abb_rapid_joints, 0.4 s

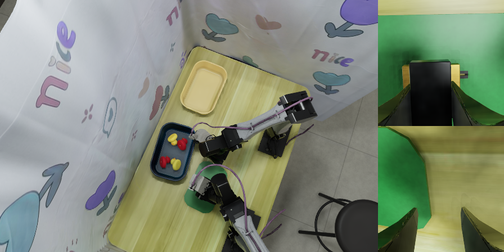R joints 42 86 48 -35 0 50, 191 -20 41, 21 21 -95, -11 -97 -23, 38. L joints -41 52 26 -29 -22 -31, 191 123 61, 64 -7 -76, -7 -100 3, 30. Camera 234 183 1348, 9 -22 -97, -93 -38 0
T_ROB_R: MoveAbsJ [42.1,85.9,48.1,-34.9,-0.4,49.6], vmax, fine, tool0;
T_ROB_R: g_MoveTo 38.2;
T_ROB_L: MoveAbsJ [-41.5,51.9,25.9,-29.4,-22.0,-31.2], vmax, fine, tool0;
T_ROB_L: g_MoveTo 30.1;

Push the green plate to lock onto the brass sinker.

T_ROB_R: MoveAbsJ [45.8,93.5,51.3,-31.1,0.3,51.2], vmax, fine, tool0;
T_ROB_R: g_MoveTo 37.5;
T_ROB_L: MoveAbsJ [-37.9,48.4,23.8,-28.0,-17.9,-29.5], vmax, fine, tool0;
T_ROB_L: g_MoveTo 0.0;
